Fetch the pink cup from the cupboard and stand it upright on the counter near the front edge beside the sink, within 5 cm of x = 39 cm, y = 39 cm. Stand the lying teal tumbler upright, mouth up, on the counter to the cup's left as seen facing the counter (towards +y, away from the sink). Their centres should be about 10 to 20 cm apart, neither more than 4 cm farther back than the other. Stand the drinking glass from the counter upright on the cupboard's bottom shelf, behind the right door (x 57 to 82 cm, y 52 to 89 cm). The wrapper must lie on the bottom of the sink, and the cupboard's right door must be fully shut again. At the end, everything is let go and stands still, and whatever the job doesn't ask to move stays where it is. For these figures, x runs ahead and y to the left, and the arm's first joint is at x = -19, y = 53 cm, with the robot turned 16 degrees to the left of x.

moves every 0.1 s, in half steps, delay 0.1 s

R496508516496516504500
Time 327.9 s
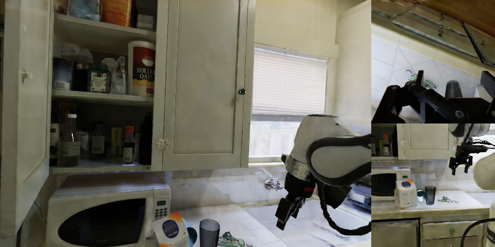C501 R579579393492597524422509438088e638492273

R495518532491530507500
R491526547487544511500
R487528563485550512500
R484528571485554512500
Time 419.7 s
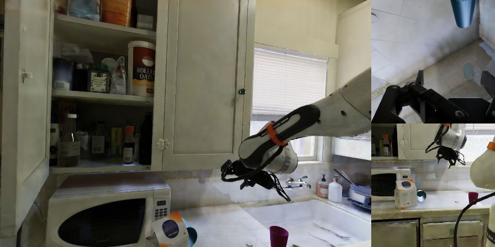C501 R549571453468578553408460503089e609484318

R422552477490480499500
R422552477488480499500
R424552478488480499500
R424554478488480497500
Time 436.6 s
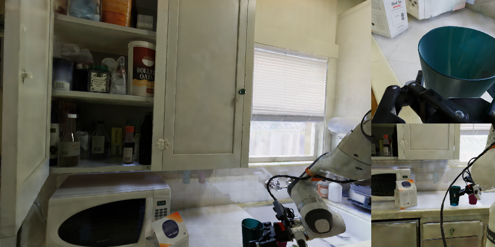C501 R567623444413540528530500595089e632502355

hold
hold
hold
hold
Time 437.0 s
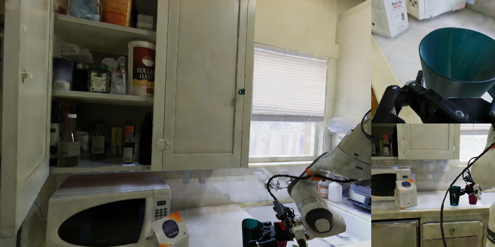C501 R567623443413541528530500595089e632501355

R523488494
R546474487
R567456479
R577440472
R578418468
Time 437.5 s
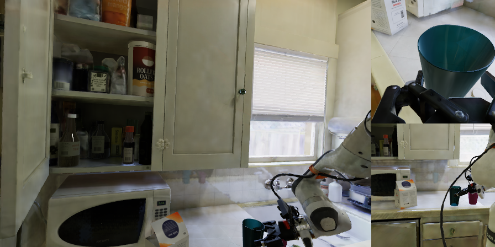C501 R574620443414542528531500595089e632499352

R574402466
R566386467
R560378466
R537408472
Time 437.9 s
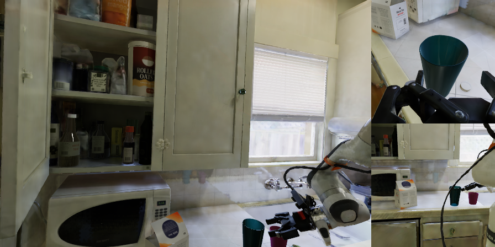C501 R586608440414542529531500595089e630492342

R519444476
R502476480
R496496485499496506500
R495500491499496506500
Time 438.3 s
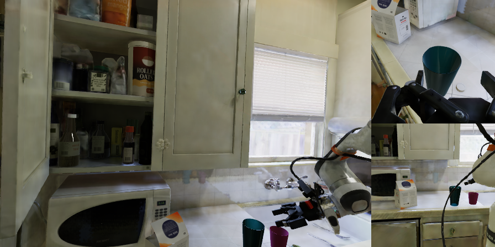C501 R590598437414543529532499595089e626488334

R500500496499496506500
R502500502
R503500506
R501500508
